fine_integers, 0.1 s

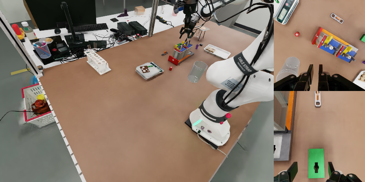R 631 -106 83, 0 43 -90, 100 4 2, 66. L 466 220 313, -6 -23 -97, 58 -80 16, 16. Camera 4 1103 672, 47 -47 -75, -64 -76 8
63078,-10608,8288,-19382,-20175,-4648,6598,46590,21952,31262,27926,8785,-1901,1550

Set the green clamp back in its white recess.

63326,-10414,7720,-19062,-19949,-4634,6619,46616,21934,31261,27919,8789,-1895,1598
